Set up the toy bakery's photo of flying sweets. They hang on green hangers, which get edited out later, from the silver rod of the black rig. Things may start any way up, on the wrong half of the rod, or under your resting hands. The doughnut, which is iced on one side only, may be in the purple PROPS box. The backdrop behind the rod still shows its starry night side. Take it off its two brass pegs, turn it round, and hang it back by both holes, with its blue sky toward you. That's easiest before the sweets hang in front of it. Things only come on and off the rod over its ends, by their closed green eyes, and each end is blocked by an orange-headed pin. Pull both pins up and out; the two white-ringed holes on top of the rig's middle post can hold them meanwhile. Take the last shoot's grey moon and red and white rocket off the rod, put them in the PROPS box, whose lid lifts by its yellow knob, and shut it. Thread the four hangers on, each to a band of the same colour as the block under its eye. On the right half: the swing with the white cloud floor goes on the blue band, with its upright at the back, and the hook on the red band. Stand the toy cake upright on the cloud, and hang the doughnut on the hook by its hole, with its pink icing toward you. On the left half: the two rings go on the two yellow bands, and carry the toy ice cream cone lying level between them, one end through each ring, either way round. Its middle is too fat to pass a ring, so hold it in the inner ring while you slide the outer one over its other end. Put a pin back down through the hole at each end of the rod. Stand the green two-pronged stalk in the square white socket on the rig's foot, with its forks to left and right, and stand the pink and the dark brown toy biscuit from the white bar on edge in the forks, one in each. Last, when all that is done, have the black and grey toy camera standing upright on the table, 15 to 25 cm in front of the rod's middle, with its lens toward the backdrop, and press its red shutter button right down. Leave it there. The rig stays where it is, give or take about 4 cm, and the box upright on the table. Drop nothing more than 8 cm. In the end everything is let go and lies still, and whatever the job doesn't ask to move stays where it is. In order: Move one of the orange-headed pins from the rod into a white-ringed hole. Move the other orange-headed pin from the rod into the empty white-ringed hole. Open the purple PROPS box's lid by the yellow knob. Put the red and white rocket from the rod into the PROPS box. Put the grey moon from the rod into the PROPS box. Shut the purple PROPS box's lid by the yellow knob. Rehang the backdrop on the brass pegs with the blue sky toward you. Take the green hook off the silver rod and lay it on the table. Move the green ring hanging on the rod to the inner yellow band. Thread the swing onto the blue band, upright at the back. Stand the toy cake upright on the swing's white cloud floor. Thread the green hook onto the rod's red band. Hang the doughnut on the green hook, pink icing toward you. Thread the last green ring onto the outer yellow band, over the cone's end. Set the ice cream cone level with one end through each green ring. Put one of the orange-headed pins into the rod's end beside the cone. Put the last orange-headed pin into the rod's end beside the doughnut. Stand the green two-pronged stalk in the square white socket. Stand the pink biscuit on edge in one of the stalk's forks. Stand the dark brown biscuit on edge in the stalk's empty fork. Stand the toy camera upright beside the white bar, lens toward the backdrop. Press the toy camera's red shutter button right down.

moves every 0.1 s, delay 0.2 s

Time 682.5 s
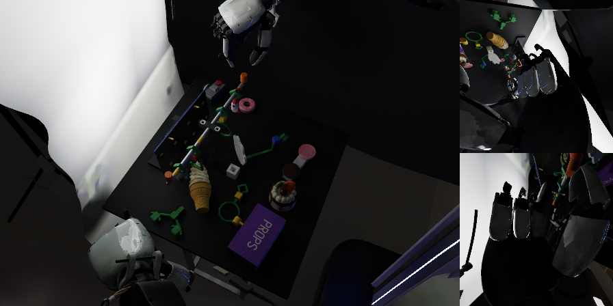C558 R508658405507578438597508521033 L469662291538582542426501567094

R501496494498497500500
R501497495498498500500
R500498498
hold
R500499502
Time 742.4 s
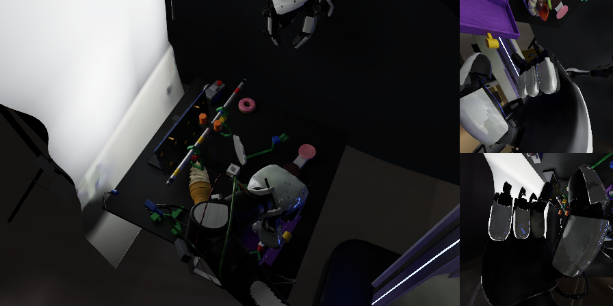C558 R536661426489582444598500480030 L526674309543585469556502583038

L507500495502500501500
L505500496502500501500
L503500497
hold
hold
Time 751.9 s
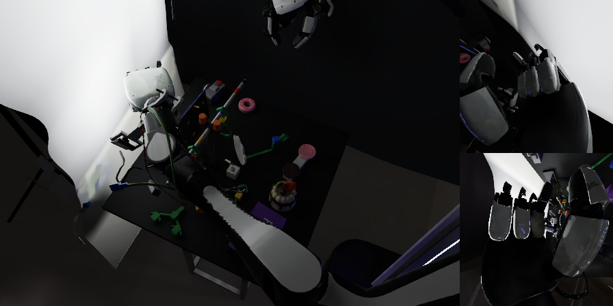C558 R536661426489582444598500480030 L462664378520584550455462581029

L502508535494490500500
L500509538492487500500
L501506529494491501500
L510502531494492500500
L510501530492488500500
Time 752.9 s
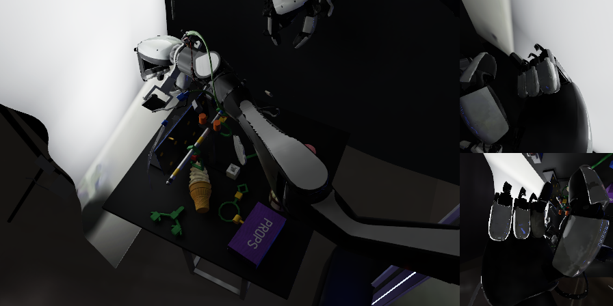C558 R536661426489582444598500480030 L462669400499596529425480564026

L535499504487493495500
L526502502491495496500
L519505501494496497500
L514506499494497498500
L511507497495497498500
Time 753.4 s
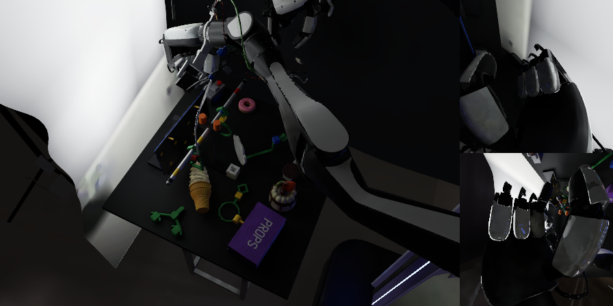C558 R536661426489582444598500480030 L478667403503600507416498555026

L510507498496497498500
L509507499497498498500
L509507499497498498500
L508506499497499498500
L508506499496499498500
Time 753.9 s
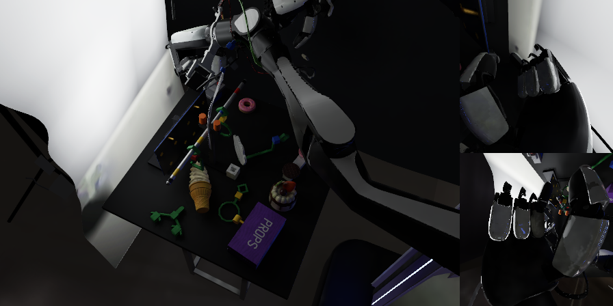C558 R536661426489582444598500480030 L481670402505600500414504550026

L507505500497499499500
L505504501
L503502501
L502501500
hold
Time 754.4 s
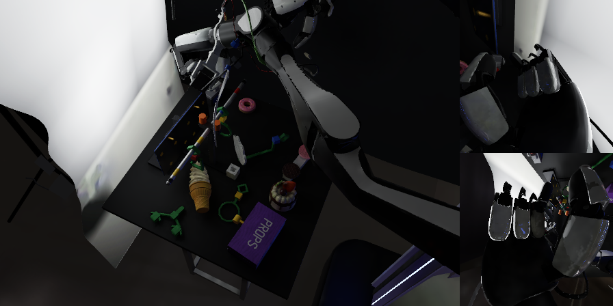C558 R536661426489582444598500480030 L484672401507600496413508549026

hold
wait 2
L498506496
L495512493
L495510493
L494510492
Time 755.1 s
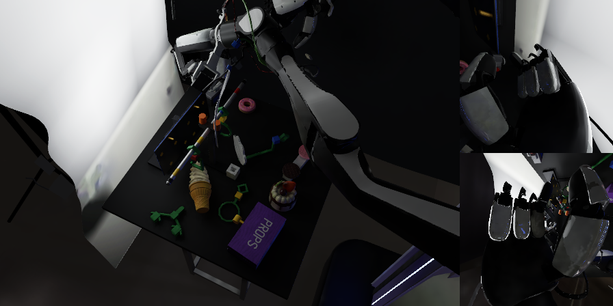C558 R536661426489582444598500480030 L484673401507600496413508549026

L496508493500501500500
L497509493
L497507495
L496505496
L497505497
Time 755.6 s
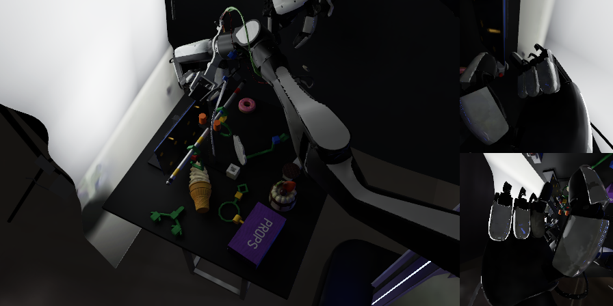C558 R536661426489582444598500480030 L483678398507600496414509550026

L498506496
L498507495
L497506495
L497503497500500500476
L498501498500500500476
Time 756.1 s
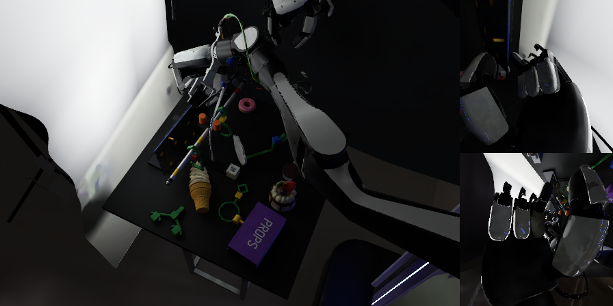C558 R536661426489582444598500480031 L482680396507600496414508550026

L499500500501500500487
hold
hold
hold
hold
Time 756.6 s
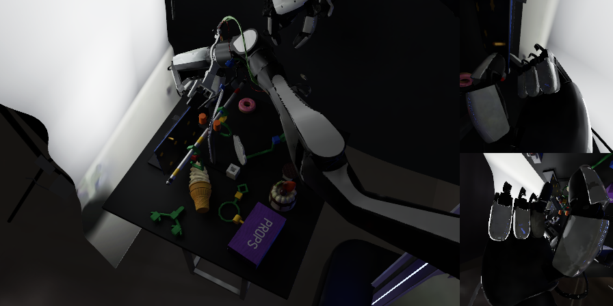C558 R536661426489582444598500480031 L482681396507600496414508550003

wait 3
L508494495
L517488490
L514479491
L505470496
L498464500
L498464502
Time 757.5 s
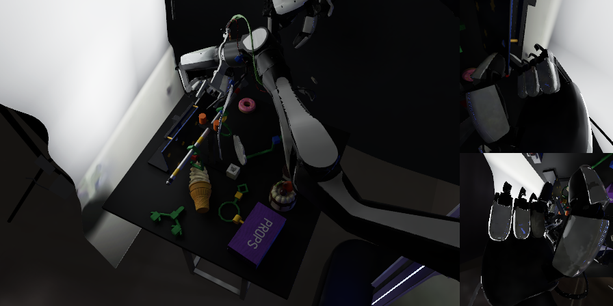C558 R536661426489582444598500480031 L487677394508600496414509550003

L499465502
L499466502
L498463501501498499500
L497460500502497499500
L493460495505493498500
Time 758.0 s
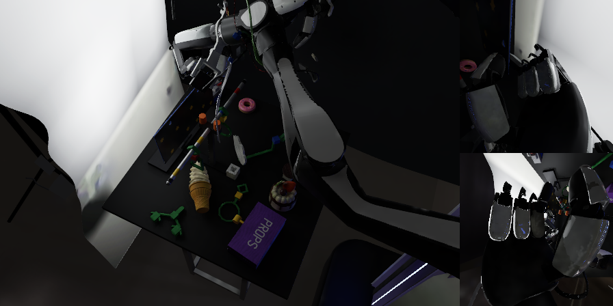C558 R536661426489582444598500480031 L485663394508600496414508550003

L490461490507491497500
L487463486507490497500
L489474487504492498500
L490474485504490496500
L492471482506487493500
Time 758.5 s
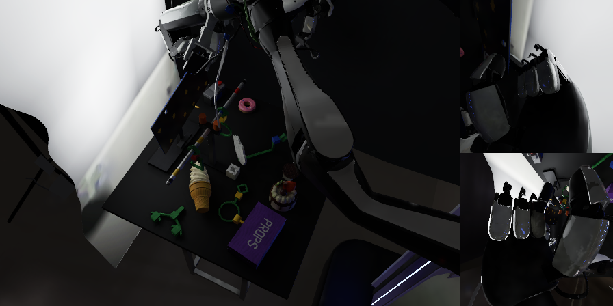C558 R536661426489582444598500480031 L481645391512599506409508541002

L494474486506489494500
L495477484505488493500
L498481482505486490500
L502484481506484488500
L504485482506484488500
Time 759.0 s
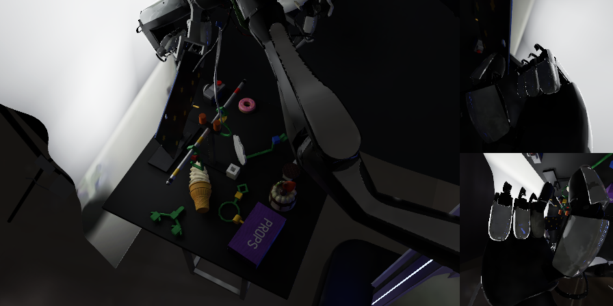C558 R536661426489582444598500480031 L478635385519597516405514527002

L508492484505485487500
L509497485505485486500
L511501486505486486500
L512503488505486486500
L512508488505486486500
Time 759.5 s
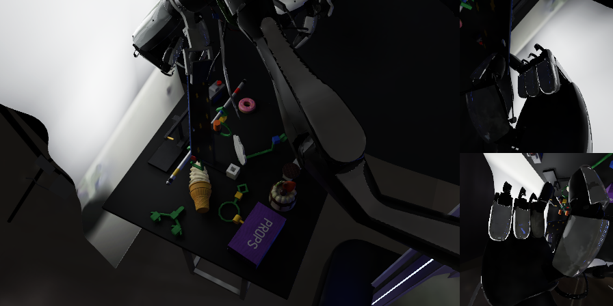C558 R536661426489582444598500480031 L481631377534588535406535502002

L514512489505486487500
L514515488504486487500
L513517487504487487500
L513519486505486487500
L513520486505486487500
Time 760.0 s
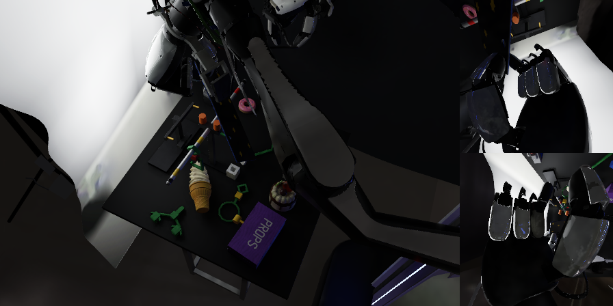C558 R536661426489582444598500480031 L487636373541574553419556484002

L514522484504486486500
L514522484504486486500
L515521483504487487500
L514520482504486487500
L515518482504486487500
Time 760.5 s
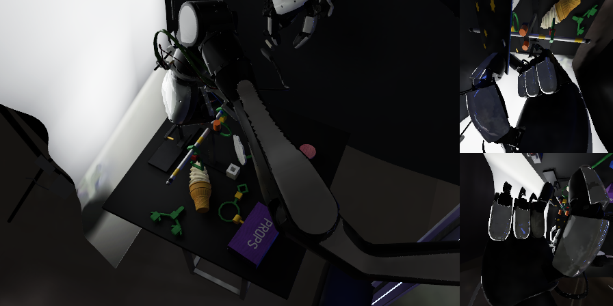C558 R536661426489582444598500480031 L493644370540560570437573473002

L515517482504486487500
L515516482503486487500
L515515482503486487500
L515513483502486487500
L515512484502486486500
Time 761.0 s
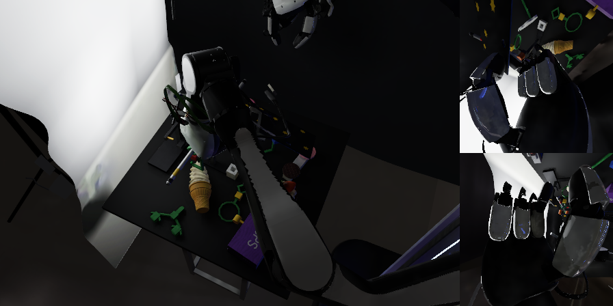C558 R536661426489582444598500480031 L501653363529544585466588466002

L514512485501486486500
L514511485501486486500
L513510485500486487500
L514510486500486487500
L513510486499486486500
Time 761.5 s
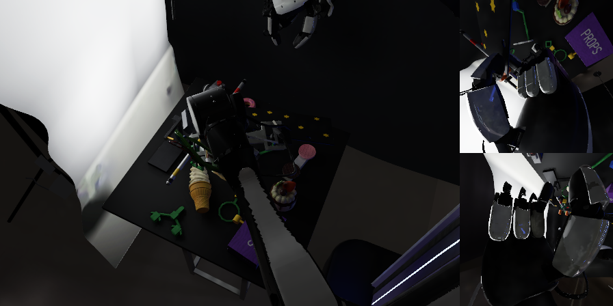C558 R536661426489582444598500480031 L507659357514536592497593464002

L513510486499486486500
L512509487499486487500
L512509487499486487500
L512508488498486487500
L511508488498485487500
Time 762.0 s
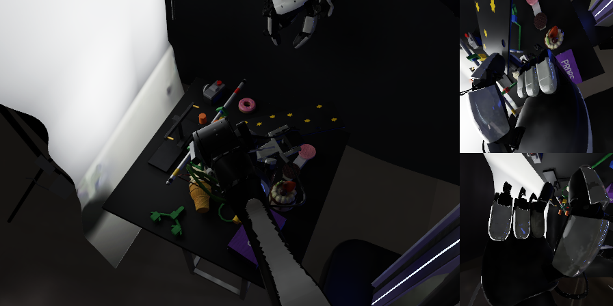C558 R536661426489582444598500480031 L512663352497536593528590466002

L511507489499485487500
L511507489499486487500
L510507489499485487500
L509507490499485488500
L509506490499485488500
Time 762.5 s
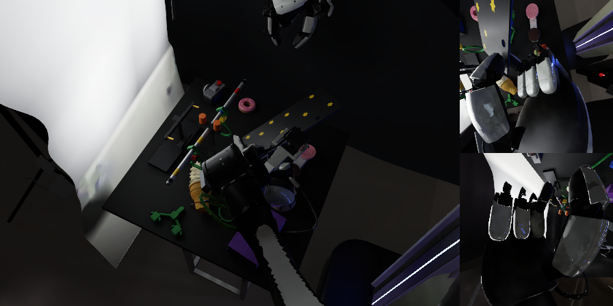C558 R536661426489582444598500480031 L517667347480542589556579475002

L510506491499485487500
R495497486500500501500 L509504492499487489500
R489493473500500503500 L507503494499490492500
R486492464501499505500 L506502495500491493500
R489494471501498504500 L505501497500494494500
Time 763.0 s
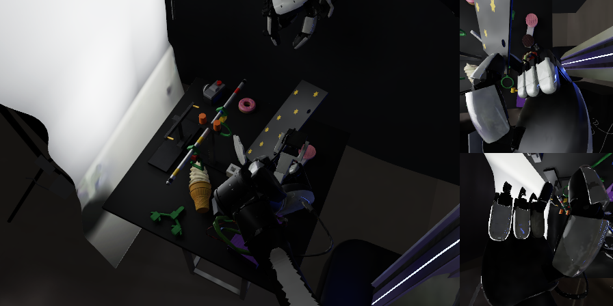C558 R535661424487581444598501478031 L520670343466549580575566491002

R490495472501498504500 L506502496500493493500
R489495469500499505500 L507502496500490491500
R490496471501498505500 L507502496499491492500
R490496466500497506496 L508503495499489491500
R490497465499498507500 L509503494499486489500
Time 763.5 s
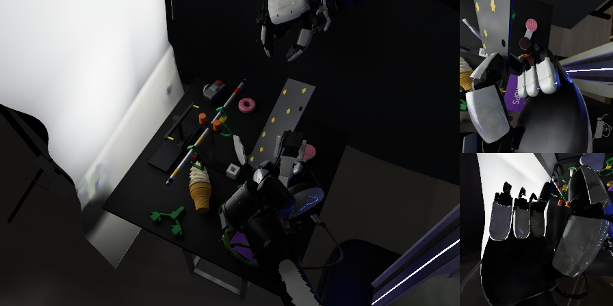C558 R530657410480579442597508477031 L522672341461555574583556503002

R491498464498494509500 L511504493499485487500
R491499465497490510500 L511504493499485487500
R493500474494488510495 L510504492498485488500
R494501482493486510495 L510504492498485488500
R495498487491485508494 L507502495499492493500
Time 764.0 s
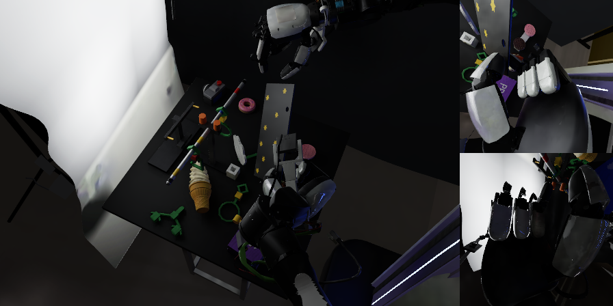C558 R525656393474570434596520483030 L525674338455566561589539524002

R496497491492484507495 L504501498500498498500
R495494493497482507500 L502500500
R495489489494482505500 L502499501
R494486489497482504500 L503499501
R495486489498484502500 L502499501
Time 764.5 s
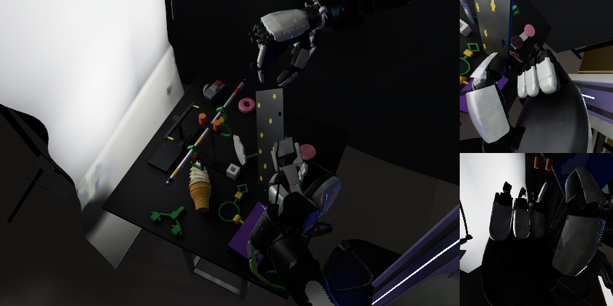C558 R524653386486556418595530504024 L527675337454570555589532533002

R495489492500488502500 L502499501
R496491493500491501500
R498492493500493500500
R498493494500494500500
R498494494500494500500
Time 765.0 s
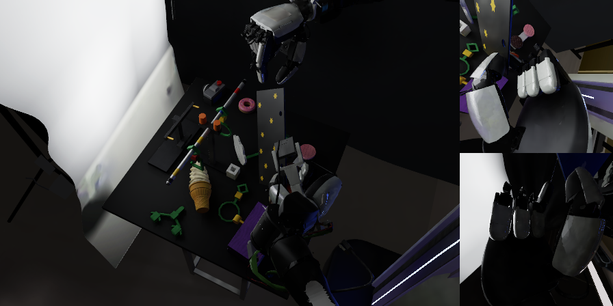C558 R522648381503552415592532523024 L527675337455570555589532533002

R498494494500494500500
R499494494500494500500
R499494494500495500500
R499497497500497501500
R498498499
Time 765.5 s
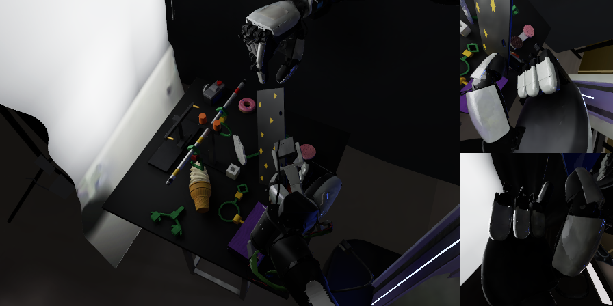C558 R522645379512552415589532532024 L527675337455570555589532533002

R499500500
hold
hold
hold
hold
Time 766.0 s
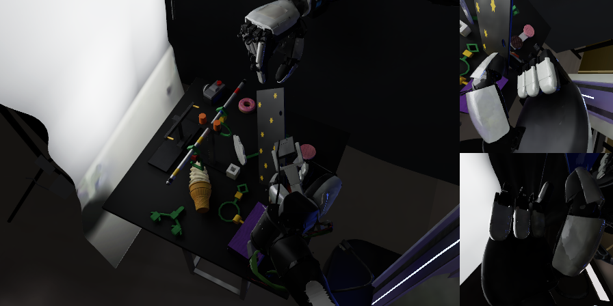C558 R522644378513552415589532533024 L527675337455570555589532533002

R500506496
R501512493499501499500
R502515491
R503510492
R501508494
R500507495
R500508495
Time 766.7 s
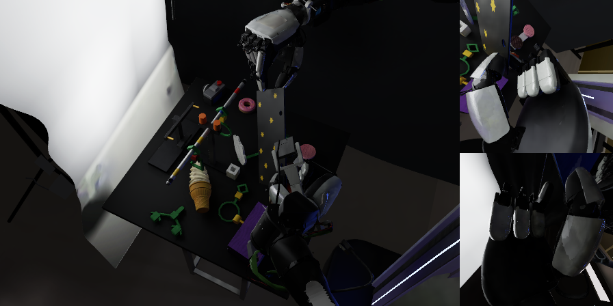C558 R522648376512551415589533532024 L527675337455570555589532533002

R500507494
R500508494
R500508495
R501505496
R501502497499500500477
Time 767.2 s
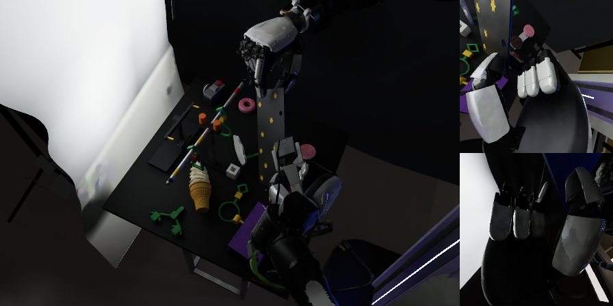C558 R521652374512551415589533532024 L527675337455570555589532533002

R501500499499500500477
R501501499499500499487
hold
hold
hold
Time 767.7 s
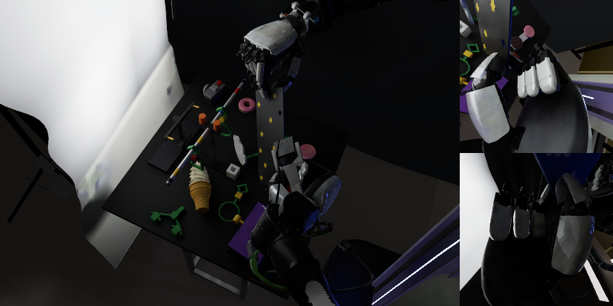C558 R522652373512550415589533532002 L527675337455570555589532533002

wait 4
L500500500500500500521
L500500500500500500521
L500500500500500500516
L500500500500500499510
L500500500500500499507
L499500500500500500506
L499500500500500500505
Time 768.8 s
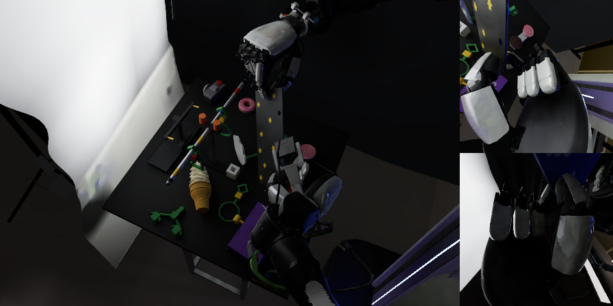C558 R521653374512551415589532531002 L528674337455570556589531532014

hold
L503498493
L506497488
L507497485
L504498488
L503498490
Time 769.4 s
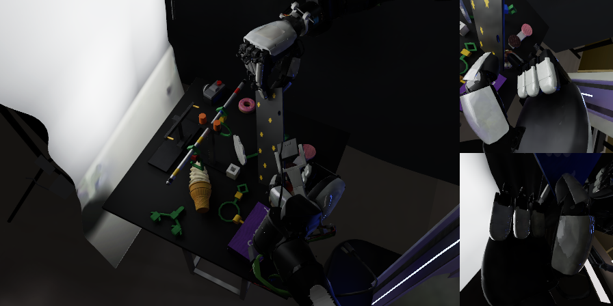C558 R521653374512551415589532532002 L529673335455570556589531532015

L503498491
L504498491
L503499491
L503499491
L503499491
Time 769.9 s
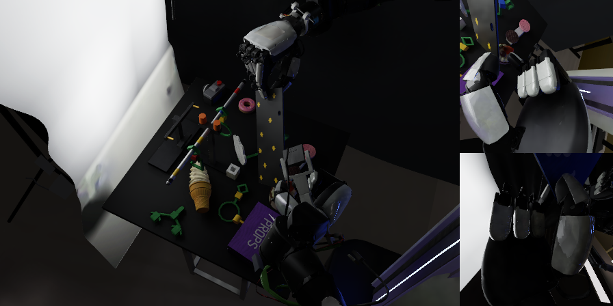C558 R521653374512551415589533532002 L531672331455570556589531532015

L503499493
L501500495
L500500497
hold
hold
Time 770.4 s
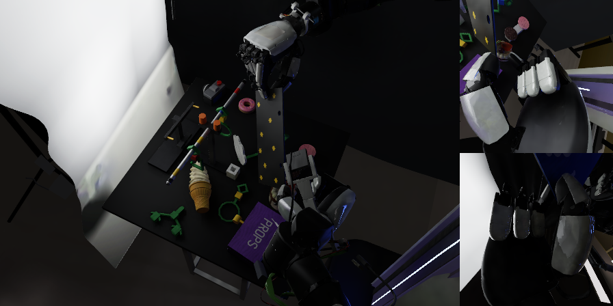C558 R521653374512551415589533532002 L532672329455570556589531532015

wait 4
L502502498499504507500
L502503496499508514500
L502502494499511517500
L502502494499510517500
R497493513495505499500 L500503494499510516500
R493486526489510498500 L500504494499510515500
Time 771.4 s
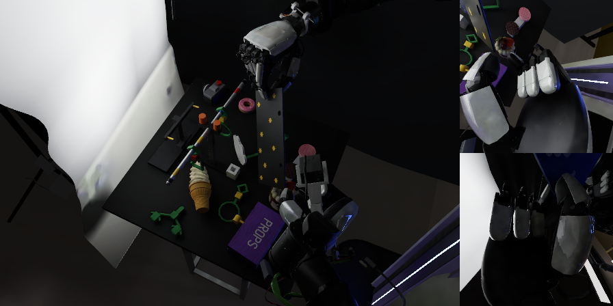C558 R521653374512551415589533532002 L532673327451564559586545523015

R494489525491509499500 L498503496499505510500
R496492528492510496500 L497503496499505511500
R498490527489510493500 L496503496499508515500
R496487529486512493500 L493504495498510517500
R494486533487513494500 L492504495498510517500
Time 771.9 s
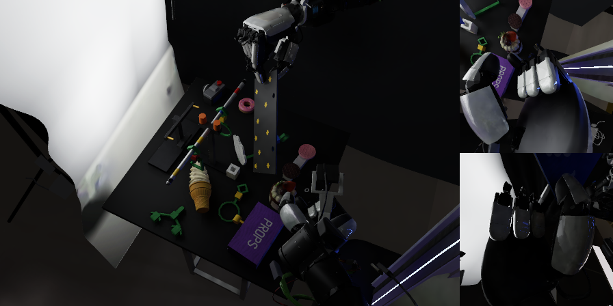C558 R520648381504536407594531516002 L532675324446551567574566509015

R493486534487514496500 L490504496498509517500
R491485536487515499500 L490505496498509517500
R493488535485513499500 L490505497499510517500
R496492535484512499500 L490505497499510516500
R497498532484510497500 L489505497498510516500
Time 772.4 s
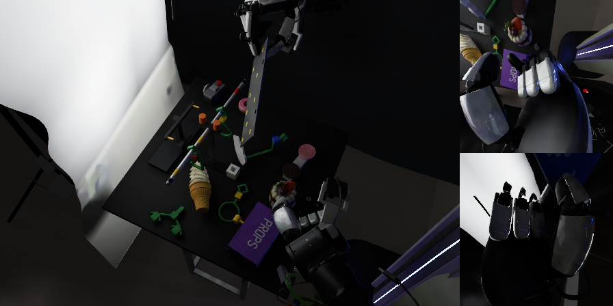C558 R516641395486512402596525489002 L528677322445537575552586495015

R497501530483508495500 L489505497498510516500
R490504531486510496500 L489504498498510516500
R482506532490512497500 L489504497498509515500
R485504523493510498500 L492503498499507510500
R484506523494511499500 L492503497499507510500
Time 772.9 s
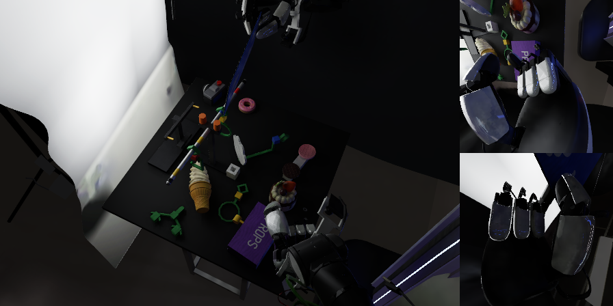C558 R513640410468487406593514466002 L522680320451525583524596486016

R481507526493514500500 L490502497498509513500
R485507518495511499500 L492502497499507510500
R492514515492510500500 L492501497499507510500
R496521518489512502500 L490501496498509514500
R506531513488508502500 L488500495498509515500
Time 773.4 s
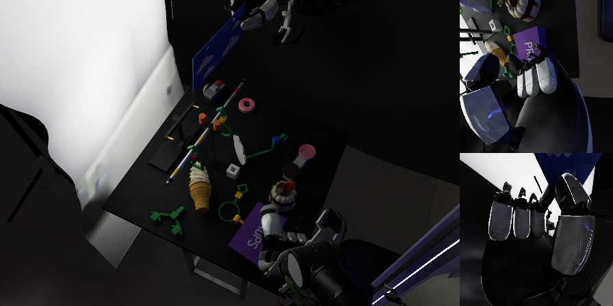C558 R506643422450478416584508447002 L520681319459519589504598482016

R515535505490503502500 L489500495498509512500
R518533503492501502500 L491500496498508510500
R513534497496498500500 L489499496498507510500
R508537491500494498500 L490498495499507511500
R505537487501492497500 L489498495499507511500
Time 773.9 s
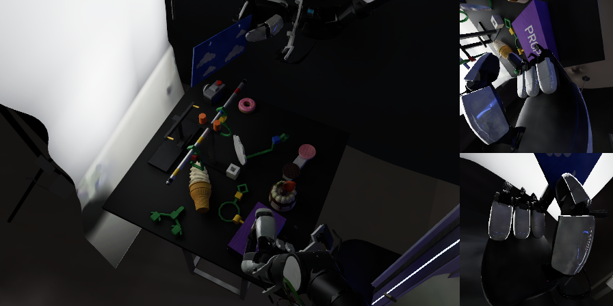C558 R510657426443463427579500438002 L515681317470514594481596479016

R493534488506493495500 L489498494498509511500
R481531488509494494500 L488497494498509511500
R476525491509496495500 L487497494498508510500
R476520486508497497500 L486497493498509510500
R476518480506498497500 L485496493498510512500
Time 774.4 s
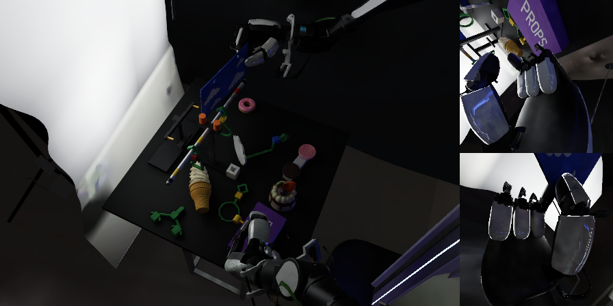C558 R510672421448473419585498447002 L511680315480512597462591481016

R481512481503499498500 L487496493498508509500
R483510477 L488496492498509508500
R483510472 L485495492499510510500
R486507475497500501500 L486496492499508509500
R486509470497499500500 L486497490498509508500
